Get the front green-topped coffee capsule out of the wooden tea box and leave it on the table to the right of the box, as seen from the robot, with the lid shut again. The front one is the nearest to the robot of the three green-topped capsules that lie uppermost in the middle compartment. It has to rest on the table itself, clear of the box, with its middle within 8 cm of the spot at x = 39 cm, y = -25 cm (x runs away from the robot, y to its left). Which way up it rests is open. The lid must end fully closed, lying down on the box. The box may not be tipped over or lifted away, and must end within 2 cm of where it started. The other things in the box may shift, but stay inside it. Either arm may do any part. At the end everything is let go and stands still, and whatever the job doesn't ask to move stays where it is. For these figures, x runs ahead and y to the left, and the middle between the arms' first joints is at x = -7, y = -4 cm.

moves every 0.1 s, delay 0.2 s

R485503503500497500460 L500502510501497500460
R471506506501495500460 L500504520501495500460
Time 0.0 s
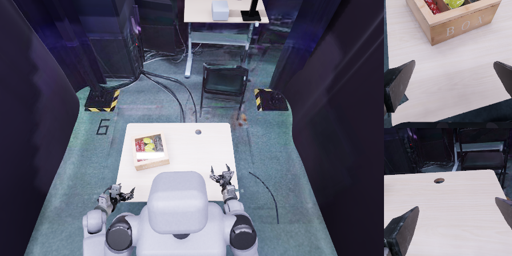C557 R546812387483530594598500517089e574783226 L414812354523560577597496475088e421768209

R463509507501493501460e515508516 L502505525502494500464e489512514
R475506504500495501460e519504513 L501503516502496500483e485501507
R475506504500495500460 L504504515501497500494
R469507506501494500470 L501505520501495501500
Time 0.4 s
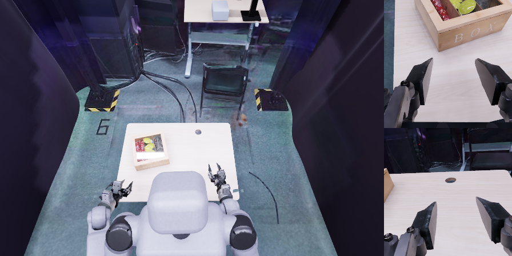C557 R537814388477529593597500523042e576785230 L414813361516559579598497482048e420772213

R463509507501493500485 L502504525502495500500e491516518
R475505505500496500500e509507515 L502503516501497499500e487505510
R475505505500496501500e509507516 L502505515501497500500
R468506506501494500500 L501506520501494501500
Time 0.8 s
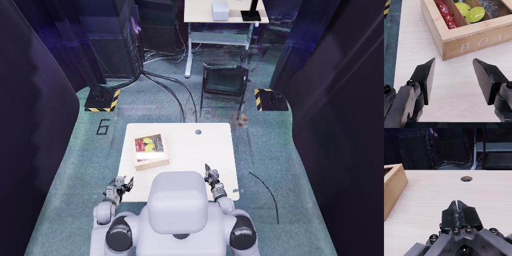C557 R525817390471528591595500530003e578788235 L414815368511558581599498488045e417776218

R462508507501493500500 L502506525501494500500e496517520
R475505505500495501500 L503503517501497499500e488506513
R476505505500495501500e504507516 L502505516501497500500
R470507506501494500500e503509520 L501506520502495501500
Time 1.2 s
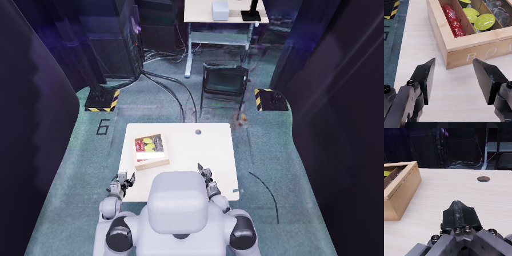C557 R514819392464527589593500537002e579791242 L413817376505557582600498495045e415781224

R463509507501493500500 L502506524502494500500e499516521
R476506505500496500500 L502505516501496499500e491506514
R475505505500496500500 L502505516501497500500
R469506506501494500500e500508521 L500507520501495501500
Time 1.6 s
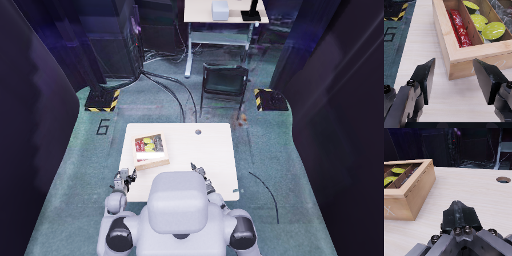C557 R503821394457527586590500544002e579795249 L413819383498555584600499503045e415786230

R462508506501493501500e500510526 L502508524502494500500
R476506505501496500500 L502505516501496500500e493506516
R476506505500496500500 L501505516501496500500e489504516
R469507506500494500500 L501507520502495501500
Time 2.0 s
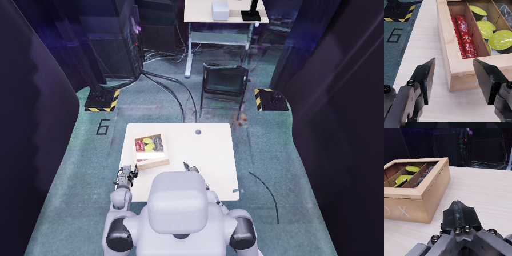C557 R491824395451526583586500550002e577798256 L413821390492554584600499510045e415791237

R465507506501493500500e497508526 L503509522502495500500
R477505505501496500500e502504521 L502507515501496500500e497506517
R481505504500497500500 L500505513501497500500e491503515
R481505503500496500500 L501505512500498500500
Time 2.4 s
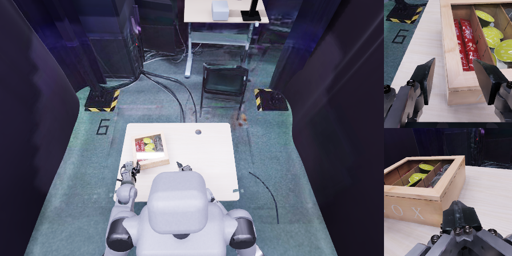C557 R480826397445525580583500556002e575801263 L413824398486552584599500517045e415794244

R482504503500496500500 L501505511500497500500
R486503503 L501504510
R488502503501498500500e505501515 L501504508501498500500e489499510
R489502502e508500516 L499503506e485497508
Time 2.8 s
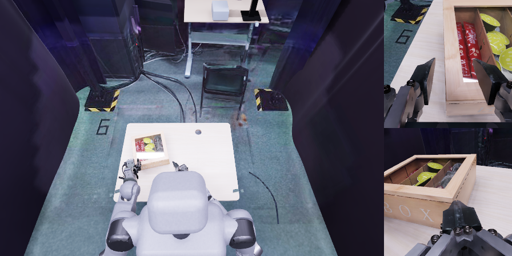C557 R473828398442525578580500560002e574802268 L413826402483551584598500520045e413796249

R493503502 L501503504
R493502500500498500500 L501502504500499500500
R494502501 L500502505
R494501502 L501502505e488497508
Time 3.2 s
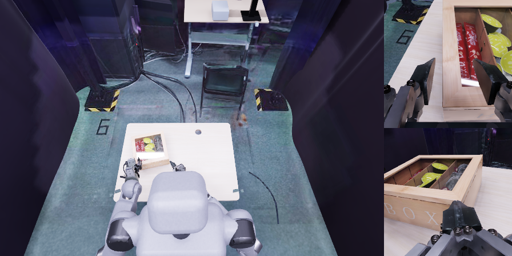C557 R469829399440524576579500562002e575802273 L412827404481551584597500522045e410795252

R493502501500499500500e505500511 L500502504501498500500e484495508
R495501500e508499511 L499500503
L502501501
hold
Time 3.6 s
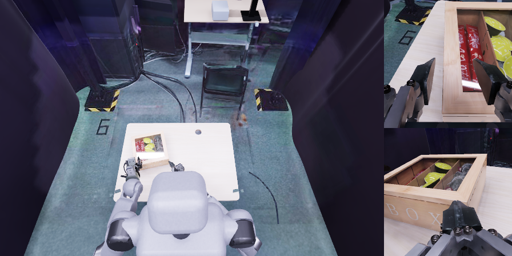C557 R467829399439524576578500562002e575802275 L412828405479550584597500524045e407795254

hold
hold
L499502500
L499505500
L499506500
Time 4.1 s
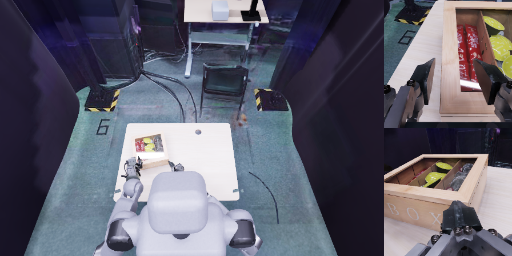C557 R467829399439524576578500563002e576802276 L412828406479550584597500524045e407795254

L499506499e488495503
Re506498506 L498506499e486494503
Re507498507 L498507499
L500507500
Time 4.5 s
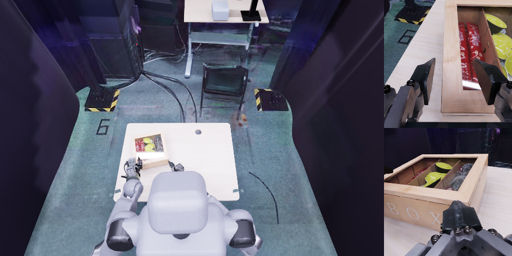C557 R467829399439524576578500563002e576802276 L412830406479550584597499525045e405794254

L500506500
L500505500e492497504
L500504500e491496504
L500505500
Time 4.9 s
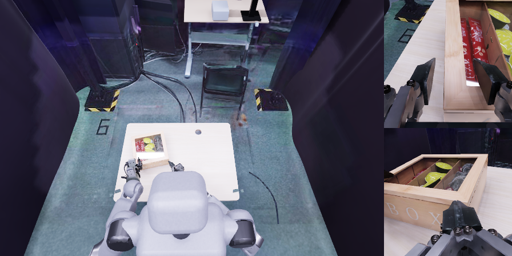C557 R467829399439524576578500563002e578802278 L412832406479550584597500525045e403793255

L501506500
Re506498505 L500507500
Re506498506 L500509499
L500500500500500500500
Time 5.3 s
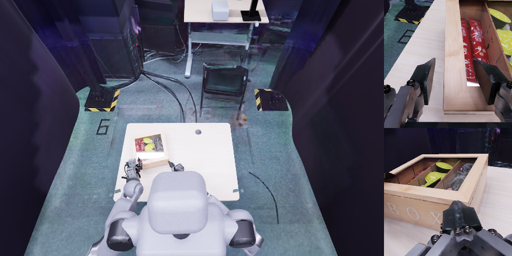C557 R467829399439524576578500563002e578802278 L411833406479549585597499525045e401792255

L500500500
hold
hold
L500501500500500500467
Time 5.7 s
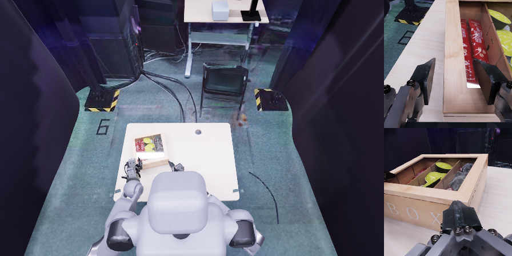C557 R467829399439524576578500563002e579801279 L411833406479549585597500525045e401792255

L500501500500500500467
L500501499500500500476
L500501499500500500489
L500501500500500500489
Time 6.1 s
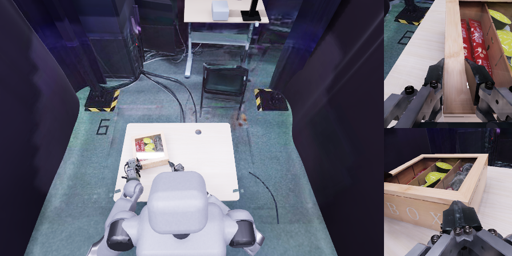C557 R467829399439524576578500563002e579801279 L411833407479549585597499525023e401792256

L500501500500500500489
L500493500498500499490
L500485501495500499490
R496500505 L500478504494500499490
R491501511 L499473507495500499490e486496520
R488501515 L499477507e480491517
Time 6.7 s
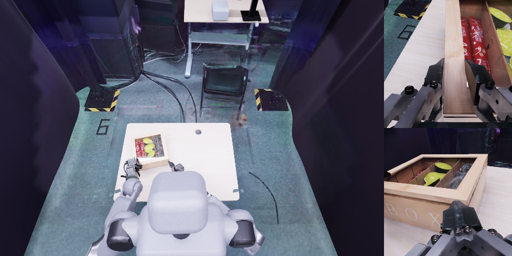C557 R467829399439524576578500563002e579801280 L411831406479554581597500525024e401792257

R487501514 L500483506
R489500512 L501490504
R490500509e496500515 L500491504e481489509
R492500508e499499515 L500491504501500500490e476485511
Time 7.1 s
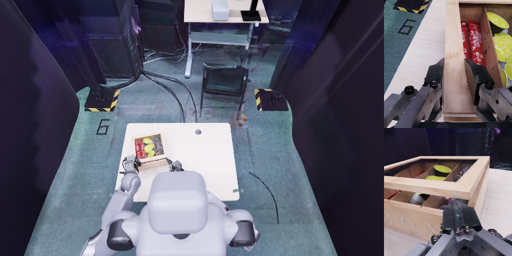C557 R463829404439524576578500563002e575803284 L411827407480558579597500525024e396791262

R493500507 L500491504
R495500506 L501492503
R495500505 L501494503e484488507
R495499505 L501494502e480485509
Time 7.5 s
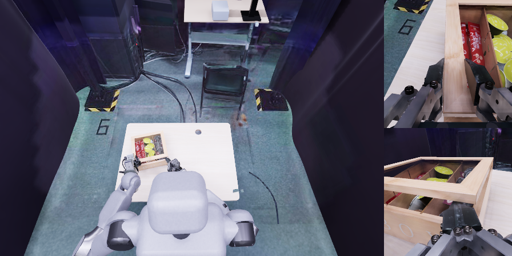C557 R460830407439525576578500563002e573803289 L411826407480558579597500525024e390787265

R495499505e502498512 L501494502
R496499504e504498512 L501495502
R498499502 L500496502e490491505
L500498501e489490505
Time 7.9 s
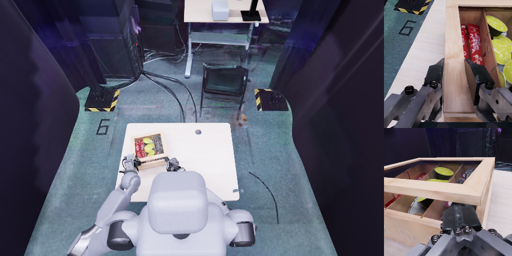C557 R458829409439524576578500563002e573803291 L411825407480558579597500525024e386784267

hold
hold
hold
L500499500500500499514
